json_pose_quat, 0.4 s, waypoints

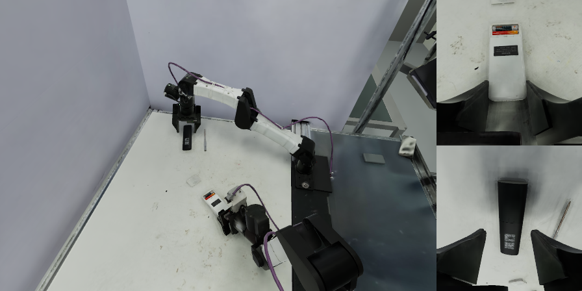R 526 -409 45, 14 -19 -97, -96 -26 -9, 66. L 281 -43 18, 69 -63 -36, -67 -74 1, 54. Camera 234 381 826, 12 -67 -73, -98 -19 1
{"right": {"position": [0.526, -0.409, 0.045], "rotation": [0.032, 0.787, -0.606, 0.115], "gripper": 0.066}, "left": {"position": [0.281, -0.043, 0.018], "rotation": [0.208, 0.769, -0.296, 0.527], "gripper": 0.054}}

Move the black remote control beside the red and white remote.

{"right": {"position": [0.528, -0.408, 0.043], "rotation": [0.027, 0.789, -0.603, 0.113], "gripper": 0.061}, "left": {"position": [0.272, -0.030, -0.007], "rotation": [0.182, 0.791, -0.313, 0.493], "gripper": 0.020}}
